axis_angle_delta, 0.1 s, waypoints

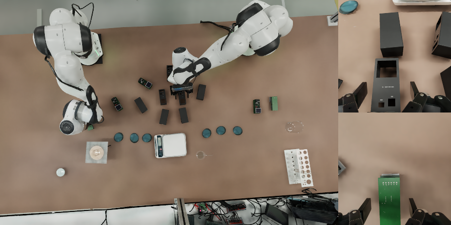R 458 -537 37, -11 -4 -99, -32 95 0, 68. L 328 66 28, 58 3 -82, 5 -100 0, 74. Camera 584 -39 1525, -11 1 -99, 7 100 0

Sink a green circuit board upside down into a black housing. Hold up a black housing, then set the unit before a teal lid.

right position: -0.1 0.1 0.1; rotation: -0.28 -0.50 0.82 0.5; gripper: 6.9
left position: -0.1 0.1 0.1; rotation: 0.95 -0.07 0.31 0.2
